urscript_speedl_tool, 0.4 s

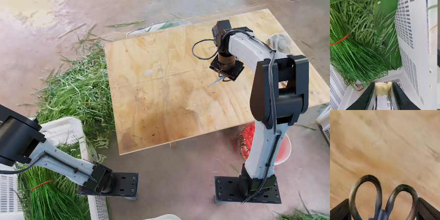R 222 652 509, 23 95 23, 76 -3 -65, 65. L -521 706 218, 5 100 -2, 99 -4 11, 17. Camera 1220, -4 88 47, 100 4 0

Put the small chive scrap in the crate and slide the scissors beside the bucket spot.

speedl(in_tool([-0.056, -0.133, -0.005, 0.13, 0.01, -0.37]), a=5) # right
rq_move(89) # right
speedl(in_tool([-0.081, -0.093, 0.072, -0.01, 0.00, -0.36]), a=5) # left
rq_move(215) # left
